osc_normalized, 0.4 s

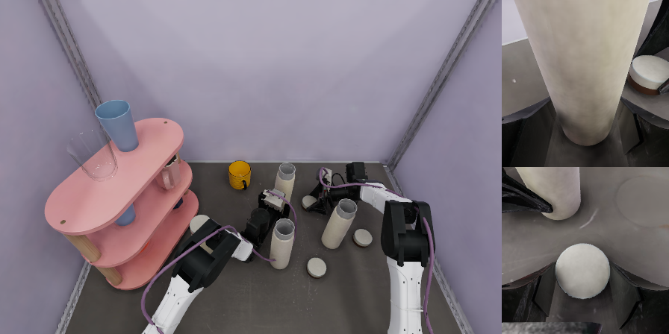R 525 -185 33, 22 89 -41, 97 -25 -2, 59. L 515 -71 48, 86 -52 -1, -52 -86 0, 63. Camera -60 60 866, 67 -2 -74, -1 -100 2

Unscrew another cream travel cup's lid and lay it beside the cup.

[0.020, 0.007, 0.060, -0.025, -0.017, -0.007, -1.00, 0.000, 0.000, 0.000, 0.000, 0.000, 0.000, -1.00]
